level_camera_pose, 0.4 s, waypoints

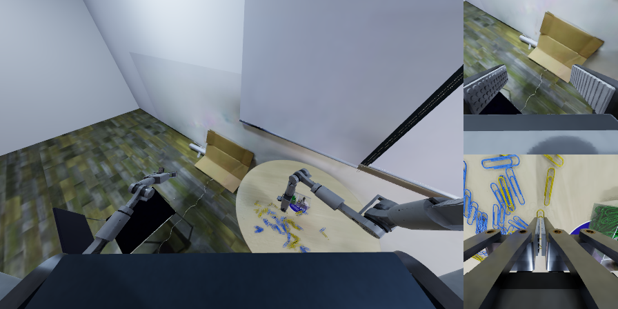R 338 858 352, 11 99 -5, 58 -2 81, 2. L -432 720 554, 3 65 76, 100 -3 -1, 81. Base. Camera 904, 0 70 71, 100 1 0
R584715338511599495558498581002 L392680388503565576600497499081 B500500500

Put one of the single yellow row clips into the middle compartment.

R589704341508600500576494565000
